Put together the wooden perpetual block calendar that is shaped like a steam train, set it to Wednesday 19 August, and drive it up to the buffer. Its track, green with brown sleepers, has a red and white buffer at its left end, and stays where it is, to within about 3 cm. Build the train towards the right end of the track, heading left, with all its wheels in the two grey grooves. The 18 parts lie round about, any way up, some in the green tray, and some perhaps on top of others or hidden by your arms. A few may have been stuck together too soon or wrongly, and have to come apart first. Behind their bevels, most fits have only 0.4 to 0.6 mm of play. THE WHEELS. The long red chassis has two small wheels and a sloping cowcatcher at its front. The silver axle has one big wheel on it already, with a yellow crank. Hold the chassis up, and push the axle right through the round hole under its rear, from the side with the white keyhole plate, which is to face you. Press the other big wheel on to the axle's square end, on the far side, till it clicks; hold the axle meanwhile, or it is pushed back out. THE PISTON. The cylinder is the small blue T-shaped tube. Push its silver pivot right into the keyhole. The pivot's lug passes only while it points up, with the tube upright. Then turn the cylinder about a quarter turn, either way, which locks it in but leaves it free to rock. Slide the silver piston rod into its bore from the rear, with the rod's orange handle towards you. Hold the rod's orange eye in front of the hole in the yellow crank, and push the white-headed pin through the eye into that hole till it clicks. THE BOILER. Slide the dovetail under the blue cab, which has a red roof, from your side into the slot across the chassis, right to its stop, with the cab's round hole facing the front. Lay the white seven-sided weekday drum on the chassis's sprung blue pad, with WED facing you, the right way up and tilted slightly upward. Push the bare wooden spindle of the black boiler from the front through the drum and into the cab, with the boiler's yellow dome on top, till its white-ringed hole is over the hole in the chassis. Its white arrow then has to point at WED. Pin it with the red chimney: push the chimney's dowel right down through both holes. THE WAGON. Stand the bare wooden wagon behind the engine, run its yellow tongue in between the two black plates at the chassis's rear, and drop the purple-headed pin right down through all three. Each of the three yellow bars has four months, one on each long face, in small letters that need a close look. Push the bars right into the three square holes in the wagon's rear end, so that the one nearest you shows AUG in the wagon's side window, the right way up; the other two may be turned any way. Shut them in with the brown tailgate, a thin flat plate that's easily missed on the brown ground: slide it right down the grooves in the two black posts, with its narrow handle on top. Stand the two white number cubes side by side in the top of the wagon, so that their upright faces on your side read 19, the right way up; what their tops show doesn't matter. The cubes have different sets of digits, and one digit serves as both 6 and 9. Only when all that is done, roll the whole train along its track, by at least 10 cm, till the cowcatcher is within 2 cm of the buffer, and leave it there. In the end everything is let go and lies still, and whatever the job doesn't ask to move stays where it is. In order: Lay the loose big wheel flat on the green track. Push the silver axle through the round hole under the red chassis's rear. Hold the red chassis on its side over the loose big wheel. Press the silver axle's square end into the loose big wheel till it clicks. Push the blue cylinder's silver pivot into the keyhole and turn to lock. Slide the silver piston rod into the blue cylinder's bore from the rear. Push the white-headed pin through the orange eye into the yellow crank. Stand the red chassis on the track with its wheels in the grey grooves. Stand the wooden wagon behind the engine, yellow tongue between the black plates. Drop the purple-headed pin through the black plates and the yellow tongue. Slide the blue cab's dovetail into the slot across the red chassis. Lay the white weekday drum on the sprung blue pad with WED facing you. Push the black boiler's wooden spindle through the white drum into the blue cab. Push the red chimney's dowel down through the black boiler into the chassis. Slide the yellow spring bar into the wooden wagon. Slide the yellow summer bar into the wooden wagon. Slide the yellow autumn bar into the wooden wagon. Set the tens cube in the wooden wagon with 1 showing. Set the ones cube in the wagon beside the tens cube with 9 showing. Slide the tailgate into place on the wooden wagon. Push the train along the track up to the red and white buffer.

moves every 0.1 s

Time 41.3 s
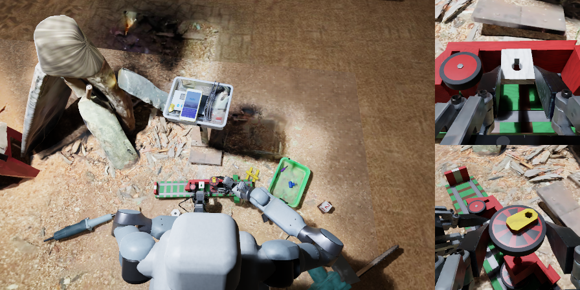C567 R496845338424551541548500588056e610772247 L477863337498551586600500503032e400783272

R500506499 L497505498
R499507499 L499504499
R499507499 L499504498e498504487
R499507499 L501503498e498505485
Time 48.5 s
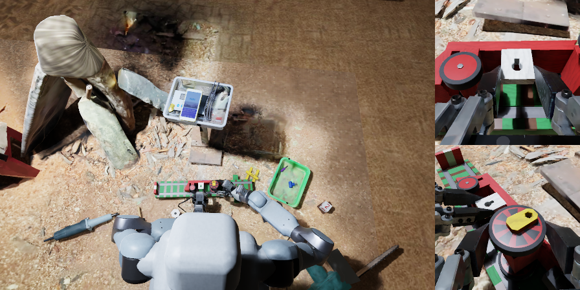C567 R496861337424551541549503587056e604778247 L476865336498552586600500503032e400785267

R500507500
R500504500
hold
hold
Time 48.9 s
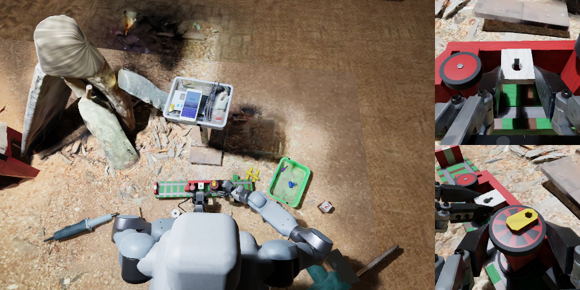C567 R496862337424551541549503587056e603778248 L476865336498552586600500503032e400785267

hold
R500500500500500500514
R500500500500500500512
R500500500500500500510
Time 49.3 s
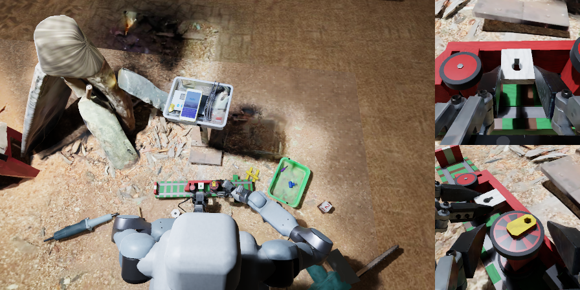C567 R496862337424551541549503587065e603778248 L476865336498552586600500503032e400785267

hold
hold
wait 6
R504489498
R508477496
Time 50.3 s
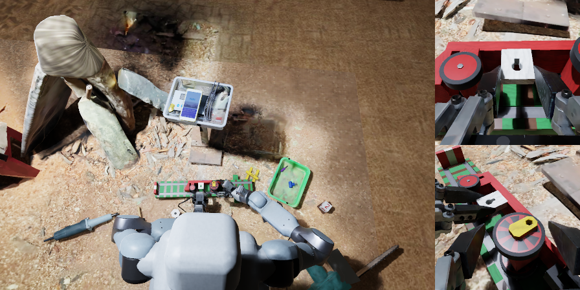C567 R497860336424551541549503587066e605777248 L476865336498552586600500503032e400785267

R506471498499496495500
R501469500498492490500
R495473504499489488460
R495483504499488487460
